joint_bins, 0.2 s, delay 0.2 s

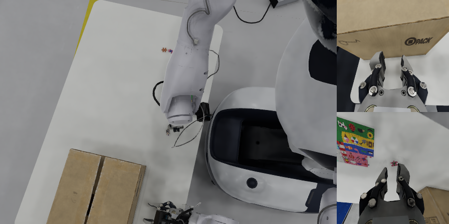R joints 13 -96 -45 -73 -117 -41 -18, 314 19 31, 1 -1 -100, -24 97 -1, 23. L joints 88 -26 -54 -104 36 31 23, 351 340 113, 92 -5 -38, -10 -99 -11, 41. Camera 310 204 968, 4 -23 -97, -99 -16 0

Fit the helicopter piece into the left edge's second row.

129 126 125 128 124 133 126 57 128 128 128 128 128 128 128 99
